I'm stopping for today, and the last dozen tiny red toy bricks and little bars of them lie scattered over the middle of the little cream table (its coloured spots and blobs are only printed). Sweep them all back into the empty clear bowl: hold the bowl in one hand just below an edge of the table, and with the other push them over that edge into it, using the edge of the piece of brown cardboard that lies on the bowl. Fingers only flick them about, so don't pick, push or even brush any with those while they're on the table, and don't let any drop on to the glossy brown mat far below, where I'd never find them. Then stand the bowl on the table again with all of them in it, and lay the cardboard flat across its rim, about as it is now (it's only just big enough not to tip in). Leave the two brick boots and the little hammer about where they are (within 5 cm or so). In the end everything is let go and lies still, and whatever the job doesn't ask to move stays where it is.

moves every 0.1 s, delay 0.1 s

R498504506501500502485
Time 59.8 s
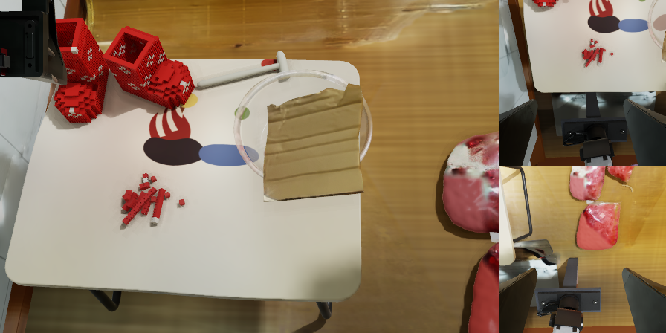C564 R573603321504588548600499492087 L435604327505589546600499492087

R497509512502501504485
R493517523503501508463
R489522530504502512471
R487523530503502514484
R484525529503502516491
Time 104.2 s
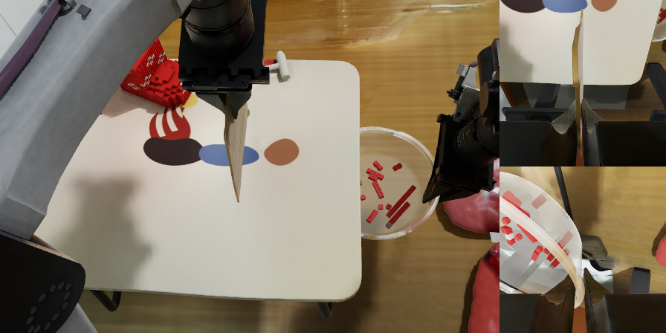C564 R544703329465593507591536480008 L481627327498598520600504494002

L496496496500499498498
L496496496500499498498
L499497497
L500499497
L502500497
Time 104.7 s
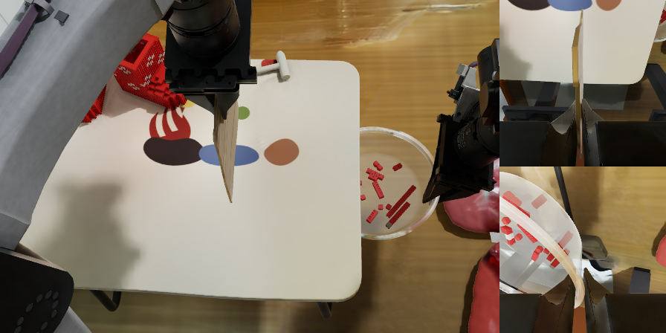C564 R544703329465593507591536480008 L479626326498598520600503496002

L502500497
L502499498
L502499498
L502499499
L502499499
hold
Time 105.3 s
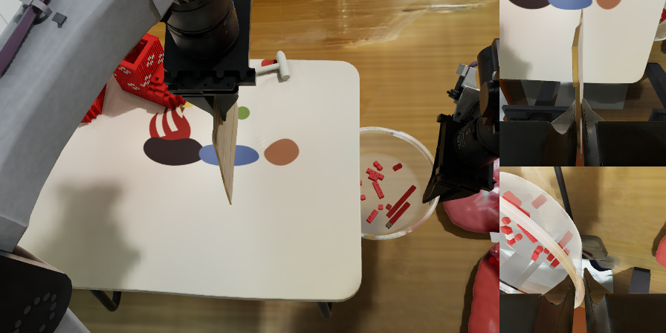C564 R544703329465593507591536480008 L479626326498598520600503496002

hold
hold
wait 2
R507500499
R513500499
R526501498
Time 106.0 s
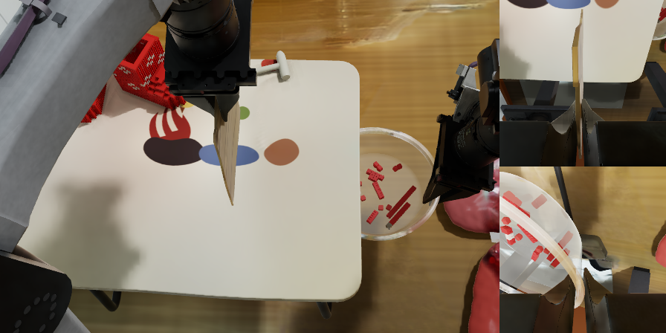C564 R545703329465593506591536480008 L480626326499598520600502495002

R538502497
R534502498
R533496497
R534489497
R530489499
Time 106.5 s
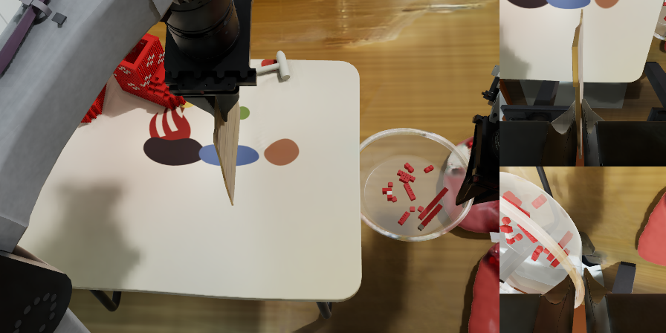C564 R558702327464593504591536478008 L480626326499598520600502495002

R524473502504498499494
R516456502503498499494
R510439506505499499494
R508429516509500497494
R494433520509500497494
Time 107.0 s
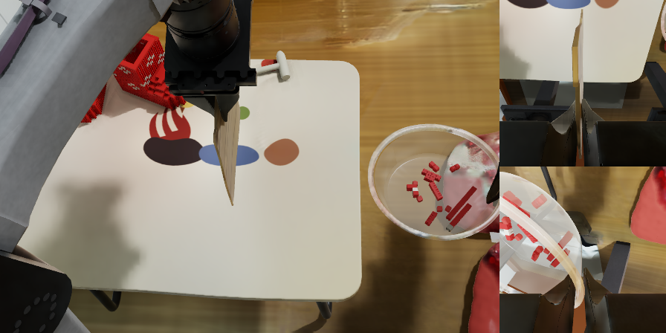C564 R563687325463593501590536478008 L480626326499598520600502495002

R480441520507500498494
R467459518505501499494
R458471517504501499494
R457478514503503500494
R457482513503504500494
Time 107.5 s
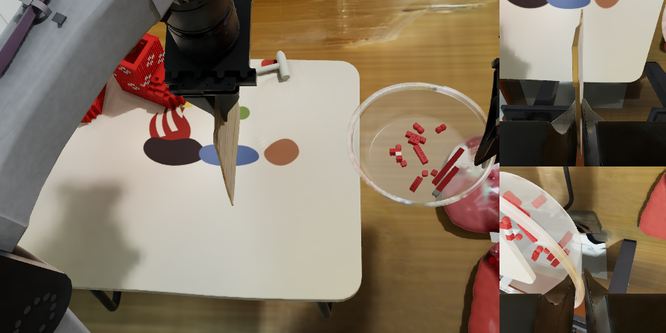C564 R552674331464593503592536482008 L480626326499598520600502495002

R457484513503505500494
R456486515504505500494
R469486512504505500494
R470487512504505499494
R466489513504505499494
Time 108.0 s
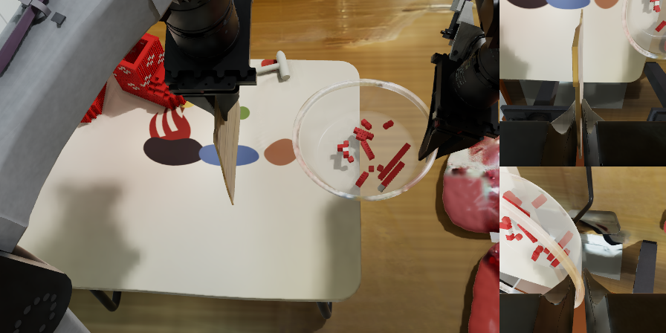C564 R537673333464593502592535481008 L480626326499598520600502495002

R461490514504504499494
R470491510503503500494
R477496509502504499494
R481501508501504499494
R480503508501503499494
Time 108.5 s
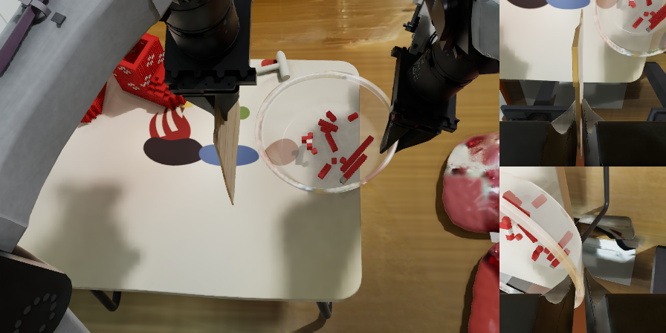C564 R525671335464593506591536482008 L480626326499598520600502495002

R483505506500503499494
R487504506501503499494
R491505506501503499494
R493506505501503499494
R494508503
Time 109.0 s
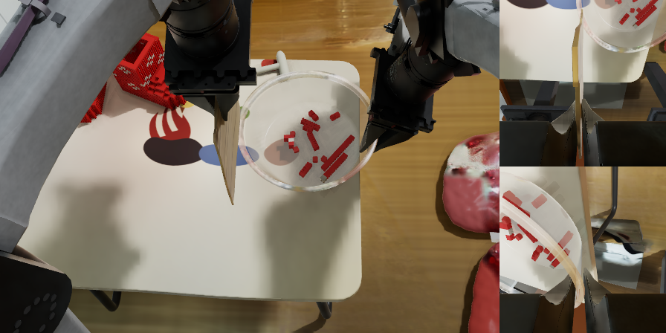C564 R520673336464593506591536480008 L480626326499598520600502495002

R494509502
R496507500
R498508498
R499508498
R499507498
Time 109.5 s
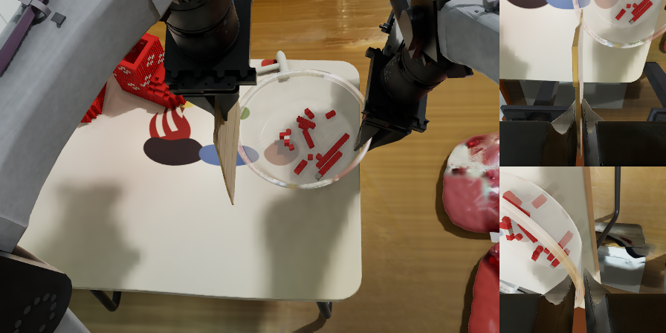C564 R518674338464593508591537480008 L480626326499598520600502495002

R499507496
R499506496499501498514
R499506496499501498506
R499506496
R500506495
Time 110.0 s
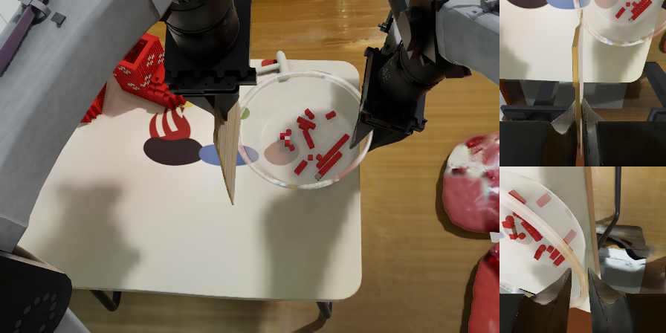C564 R518675338464593508591537480014 L480626326499598520600502495002

R501504496
R501503498
hold
R501501499500500500533
R500500499500499500533
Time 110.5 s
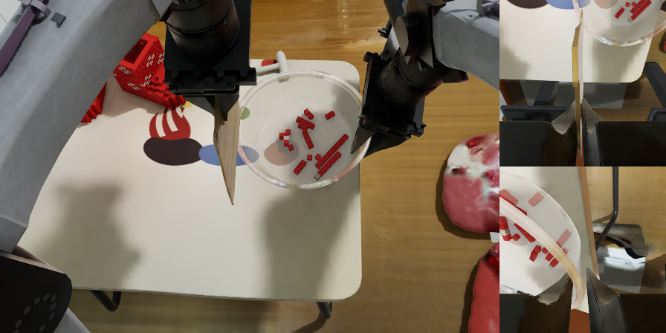C564 R518676337466594507591535479027 L480626326499598520600502495003

R500500500500499500519
hold
hold
hold
hold
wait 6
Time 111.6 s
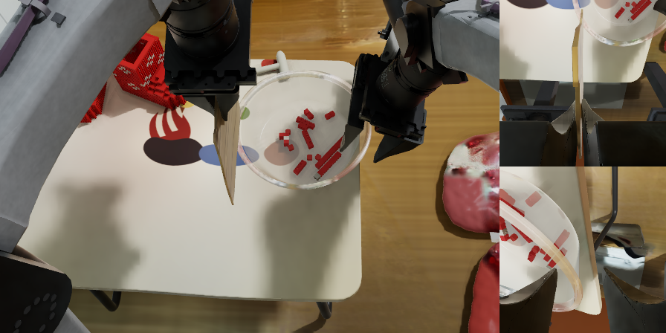C564 R518676337466594506591535479046 L480626326499598520600502495003

R500498501
R500498501
R499498502
R499498502
R500498502
R500499501
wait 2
R503491499503501501500 L502501500499502499498
R506482498505502501500 L503501500498504498498
R511469496509502502500 L506502499497510495498
R516457494512501503500 L508503499496515493498
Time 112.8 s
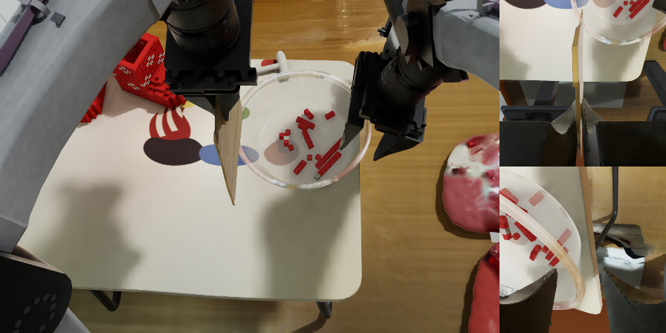C564 R518674337465593509591536481046 L480626326501598519600500492003

R515463495511501503500 L507503500496513494498
R516470493509494503512 L509504501496516492498
R515478487506487504512 L512504501496520490498
R515478486507480505507 L514505502496523488498
R514472490510477507500 L515505502496525487498
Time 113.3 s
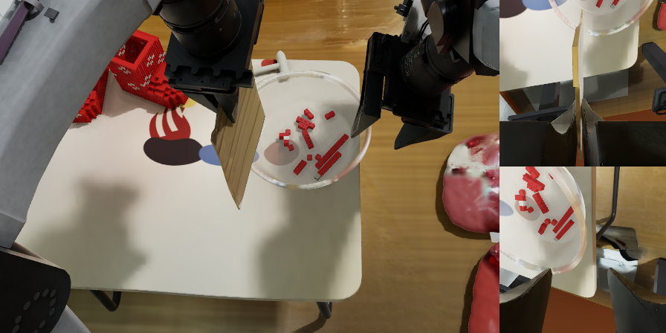C564 R524663334461591513591540492057 L483626325515598513595489472003

R511467495514475508500 L516504502497525486498
R510465499517475509500 L517504503498525485498
R509465499519475509500 L517503503500525484498
R510466498519475509500 L517503503501525483498
R509467499520476509500 L516504503501525483498
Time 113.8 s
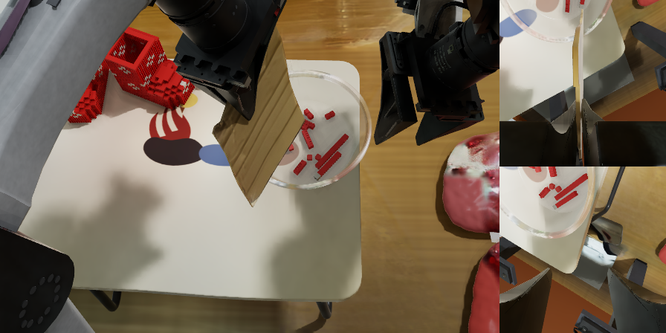C564 R528655331450586508585547523057 L488626327535594506580474446003

R509468500521476510500 L516506502501525483498
R508469500522477510500 L516508502502525483498
R507469500522478510500 L516508501503524482498
R506470500523478510500 L515509500503524482498
R506470501524479511500 L515510500503523482498
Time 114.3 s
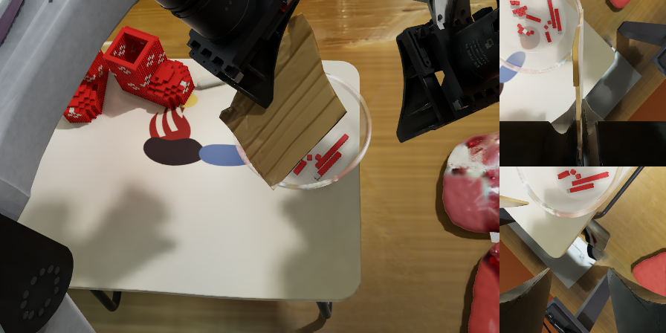C564 R531647330439579507569549553057 L493626329554584500555465424003

R506472501525480511500 L515509501505522481498
R505472502526481511500 L515510501505522481498
R504472502527482510500 L515509501506521481498
R504471502528483510500 L515508501507520480498
R503471502529484510500 L515507501508519480498
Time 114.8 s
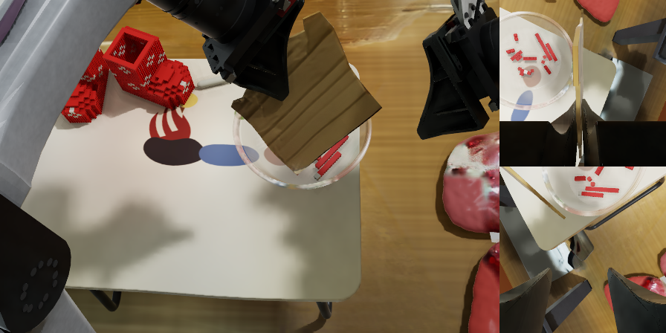C564 R534641330428569509548540578057 L498626331570571494526467409003

R503473503528485510500 L513507501507518481498
R501477502522489508500 L511505499505514485498
R501479502520491507500 L509506500504512486498
R501479502519492507500 L509506500504510487498
R502478501520492507500 L508507501504510486498
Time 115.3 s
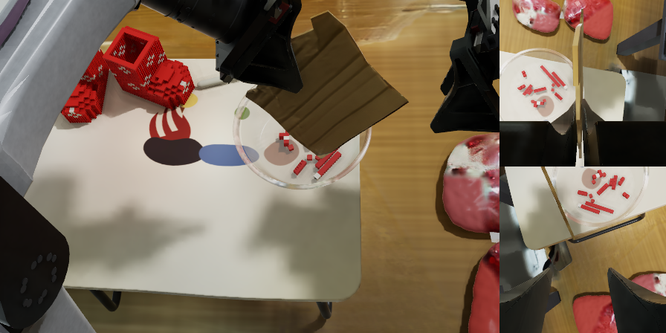C564 R534636331421561511532525591057 L501626333579560489505476403003

R501480502517495506500 L506507499502508490498
R501480502516496506500 L506507498501507491498
R501480501515496506500 L506507499501506491498
R501483500512497505500 L504508498499504493498
R500485500510499504500 L503508498497503495498
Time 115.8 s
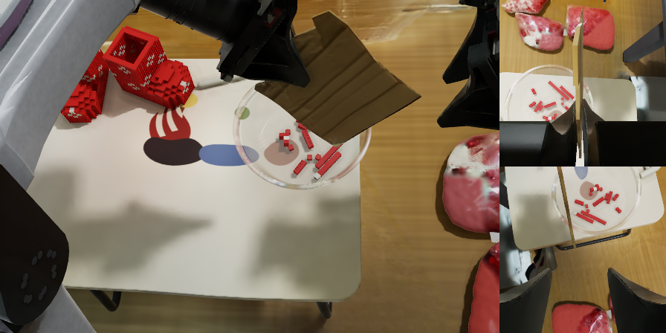C564 R535634331418555513524513596057 L503625334584553487496483402003

R500486500507500504500 L502508497497502497498
R500486499505501504500 L502508498497501497498
R501487499505502503500 L501507497496501497498
R501488499504502503500 L501508497496501498498
R501490499503502503500 L501506498497501498498
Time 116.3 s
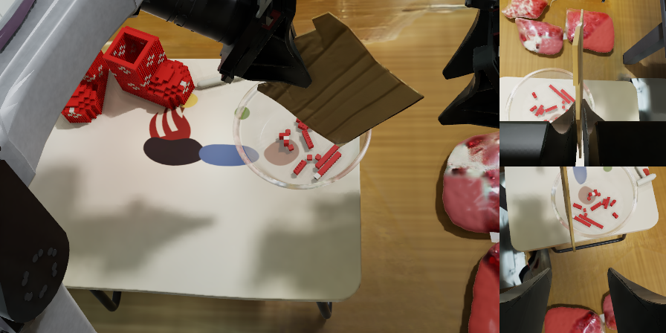C564 R535631332417553515523509597057 L504626334585551486494482402003

R500495499 L501505498
L500502499
hold
hold
hold
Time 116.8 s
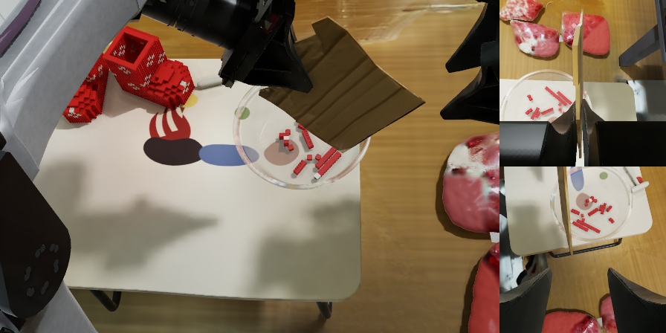C564 R535630332416551517524508597057 L504627333585550484493480402003

hold
hold
R500502499
R500502499
R500502499
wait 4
R494504500499497499488
R487508500497495499488
R481512500496493498488
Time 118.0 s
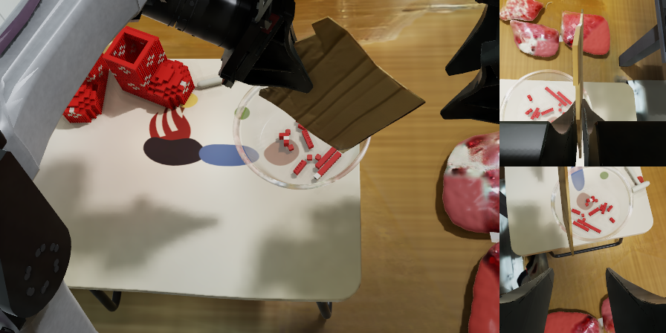C564 R535630331415551516524508597046 L504627333585550484493480402003

R477515500494492498494
R479517500493493498500
R483518501493494497500
R487516501494495497500
R488514502494496497500
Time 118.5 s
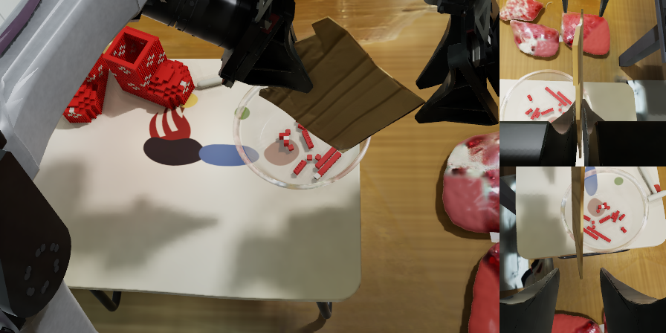C564 R527633330415552507515511598041 L504627333585550484493480402003

R490513502495496498500
R490512502495496498500
R490512503496496498500
R489511503496496498500
R492509503497497498500
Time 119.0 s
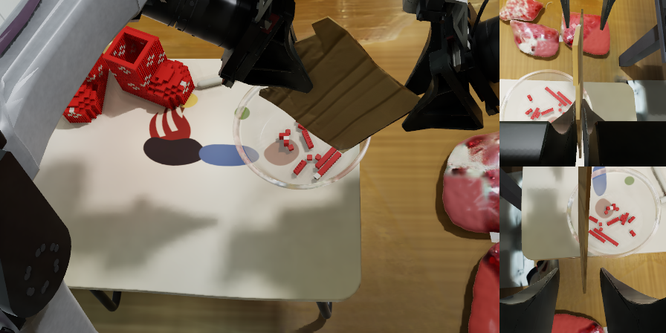C564 R524635329415553501511515598041 L504627333585550484493480402003

R494507504497498498500
R496506505498499498500
R496506505498499498500
R496506505498498498500
R496506504498498498500
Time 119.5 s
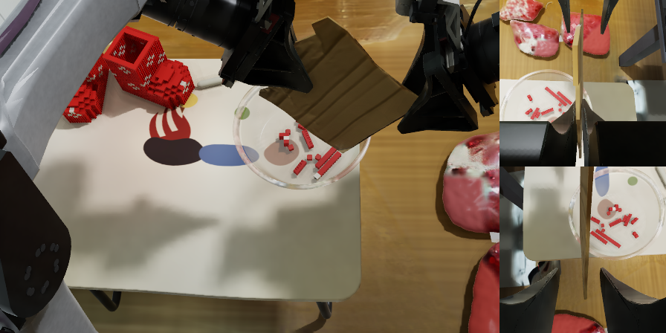C564 R523636329416554500510516598041 L504627333585550484493480402003

R498504504
R499501503
R500499502
hold
hold
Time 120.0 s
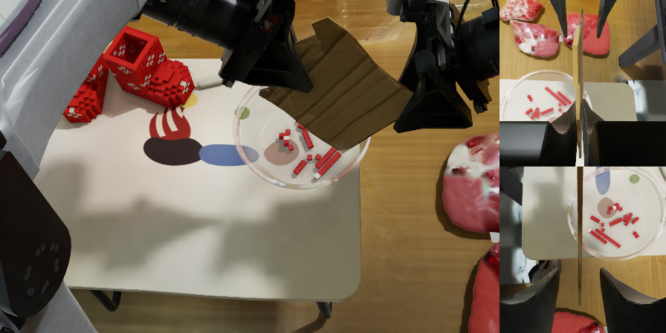C564 R523637330416555499509517598041 L504627333585550484493480402003

hold
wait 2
R500500500500500500460
R500500500500500500460
R500500500500500500482
hold
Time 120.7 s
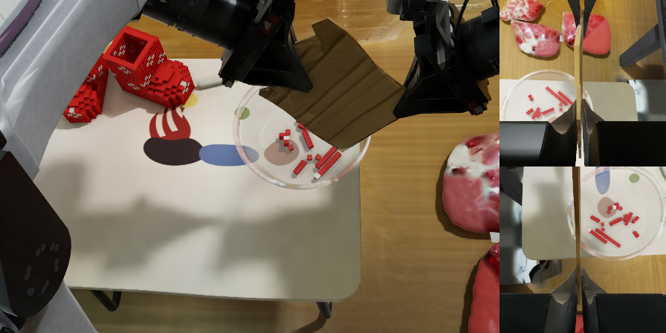C564 R523637330416555499510517598003 L504628333585550484493481402003

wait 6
L500500500499499500540
L500500500499499500540
L500500500500500500540
L500500500501500500518
L500500500501500500510
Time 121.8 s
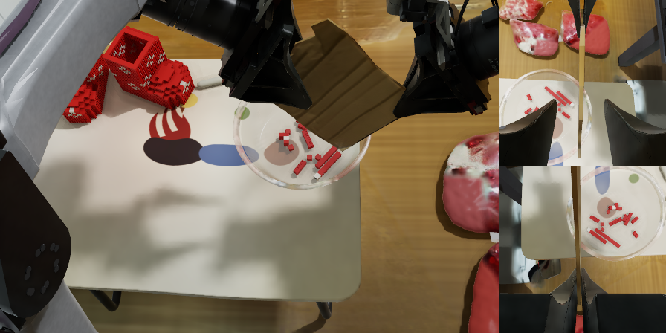C564 R523637330417555499509517598003 L504627333585550484494480402056

hold
hold
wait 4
L490495501502497500500
L481489503503494499500
R499501501499502501499 L469482505505490498500
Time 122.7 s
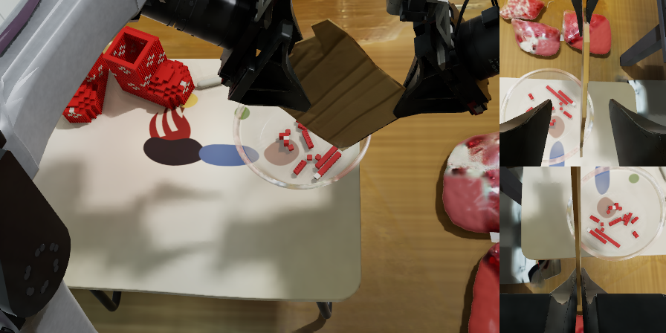C564 R523637330417555499509517598003 L501628335585550487496480402057

R498503503497505501499 L463475505508488498500
R497504503495506502499 L462473505509487498500
R497504497493505502499 L475481502506491498500
R496505497491508504499 L473487500504491499500
R495507500490511505499 L468492499502489499500
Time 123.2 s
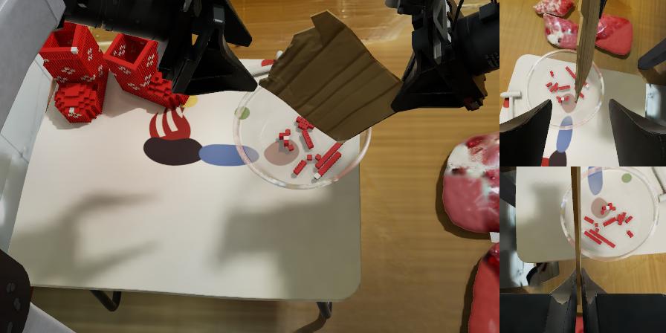C564 R522639333416555503514517597003 L488620337587549505512489401057

R493507500487513507499 L460490501503486499500
R492504498485515508499 L458487498504485499500
R491502497484515510499 L459488495505485500500
R491499494484514510499 L462490494504486500500
R490497493483514511499 L463492492504485500500
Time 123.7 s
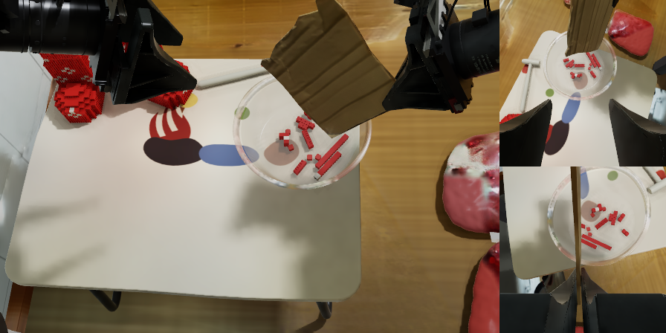C564 R521644337415551511529529591003 L469617337583548527534493406057

R489497493483514512499 L461493491504484500500
R490496492484513511499 L466494490503486500500
R489497490481513513499 L471494491503488500500
R488497490480514515499 L476497491502489500500
R487497488477514517499 L485498492501493500500
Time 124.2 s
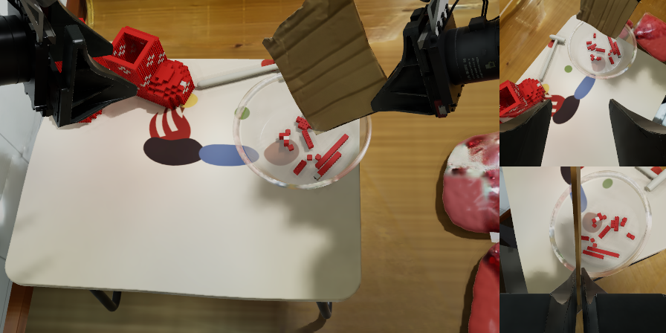C564 R518646339412543520540545580003 L454615334575547546553497415057

R486497484474513518499 L494498494
R486496481473512519499 L500499497
R486496479473511519499 L501500497
R487496476471509520499 L501500497
R488496474470508520499 L501499497
